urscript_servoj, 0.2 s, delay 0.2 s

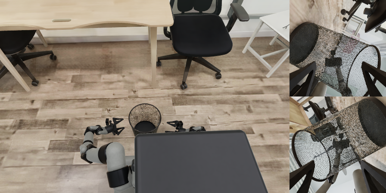R joints -14 39 -31 -57 108 70 -40, 396 -143 156, 37 93 -6, -46 12 -88, 84. L joints -19 39 -26 -52 109 69 -33, 439 198 162, 44 -88 -20, 43 1 90, 83. Camera -141 46 1394, 56 -2 -83, -4 -100 -1
servoj([-0.2517, 0.6723, -0.5346, -0.9895, 1.8916, 1.2233, -0.6919]) # right
rq_move(17) # right
servoj([-0.3259, 0.6844, -0.4462, -0.8997, 1.8980, 1.2041, -0.5720]) # left
rq_move(20) # left

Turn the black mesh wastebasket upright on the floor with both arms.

servoj([-0.2537, 0.6880, -0.5436, -1.0035, 1.9233, 1.2201, -0.6863]) # right
rq_move(0) # right
servoj([-0.3265, 0.6792, -0.4434, -0.8982, 1.8837, 1.2147, -0.5727]) # left
rq_move(0) # left
